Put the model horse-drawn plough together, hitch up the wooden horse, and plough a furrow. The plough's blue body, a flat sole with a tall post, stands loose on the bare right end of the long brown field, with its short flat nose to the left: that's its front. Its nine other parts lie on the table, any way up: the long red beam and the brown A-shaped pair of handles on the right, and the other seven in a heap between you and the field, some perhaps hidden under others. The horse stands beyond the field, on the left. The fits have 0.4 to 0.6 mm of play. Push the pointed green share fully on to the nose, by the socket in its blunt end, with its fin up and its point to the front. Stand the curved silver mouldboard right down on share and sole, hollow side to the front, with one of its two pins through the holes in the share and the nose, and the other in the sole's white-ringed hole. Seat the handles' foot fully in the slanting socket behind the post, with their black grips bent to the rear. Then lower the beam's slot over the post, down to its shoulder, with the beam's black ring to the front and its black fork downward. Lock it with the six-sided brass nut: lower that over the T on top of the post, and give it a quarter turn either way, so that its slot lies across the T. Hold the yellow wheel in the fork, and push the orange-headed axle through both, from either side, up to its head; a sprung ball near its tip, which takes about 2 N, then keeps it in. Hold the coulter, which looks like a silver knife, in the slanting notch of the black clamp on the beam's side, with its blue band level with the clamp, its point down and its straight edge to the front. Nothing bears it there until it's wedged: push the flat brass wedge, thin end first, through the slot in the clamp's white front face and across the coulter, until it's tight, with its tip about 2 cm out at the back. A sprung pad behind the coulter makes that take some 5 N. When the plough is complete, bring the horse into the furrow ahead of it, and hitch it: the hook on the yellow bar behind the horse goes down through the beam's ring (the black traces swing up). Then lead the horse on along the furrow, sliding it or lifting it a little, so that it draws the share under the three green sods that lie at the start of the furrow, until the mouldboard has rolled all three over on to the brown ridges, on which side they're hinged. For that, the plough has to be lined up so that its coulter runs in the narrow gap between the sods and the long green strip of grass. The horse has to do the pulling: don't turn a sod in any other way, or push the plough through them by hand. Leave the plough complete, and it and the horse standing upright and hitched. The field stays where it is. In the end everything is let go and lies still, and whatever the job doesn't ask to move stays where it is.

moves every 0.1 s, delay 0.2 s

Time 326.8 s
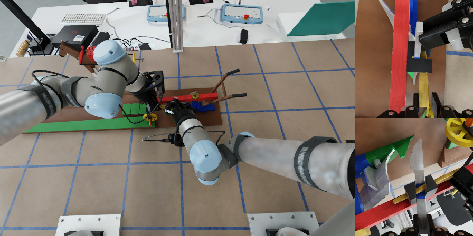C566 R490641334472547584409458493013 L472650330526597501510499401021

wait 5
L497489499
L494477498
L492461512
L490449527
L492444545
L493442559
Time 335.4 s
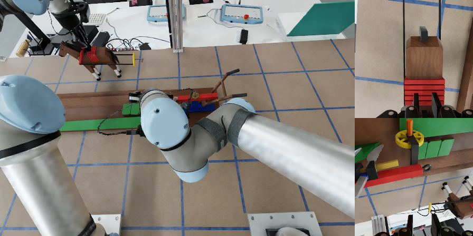C566 R466616327472571564405472489027 L386630403500600500515500401021

R490489497498498499500
R495494498
R498497499
R499498499
hold
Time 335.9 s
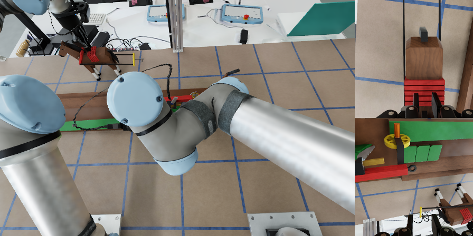C566 R459610326472576559404475487027 L386630403500600500515500401021

hold
hold
hold
hold
hold
hold
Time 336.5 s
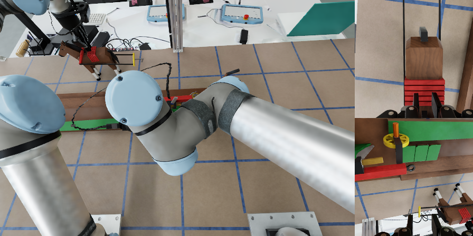C566 R459609326472576559404475486027 L386630403500600500515500401021

hold
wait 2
L499500500500500500540
L499500500500500500540
L499500500500500500540
L500500500500500500540
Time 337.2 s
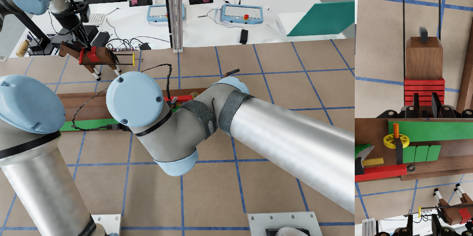C566 R459610326472576559404475486027 L386630403500600500515500401021

L500500500500500500540
L500500500500500500534
L500500500500500500522
L500500500500500500522
L500500500500500500510
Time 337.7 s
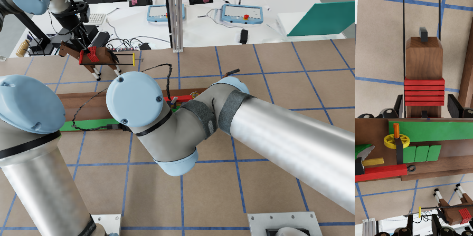C566 R459610326472576559404475486027 L386630403500600500515500401061

hold
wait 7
L500504500
L500508500
L500512500
L500515500
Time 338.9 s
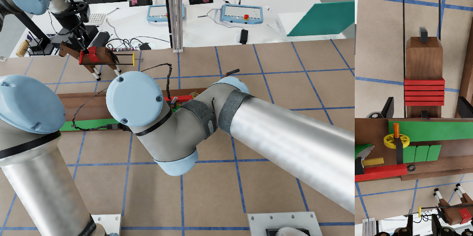C566 R459610326472576559404475486027 L386630403500600500515500401082

L500515500
L500515500
L500514500
L500513500
L500513500
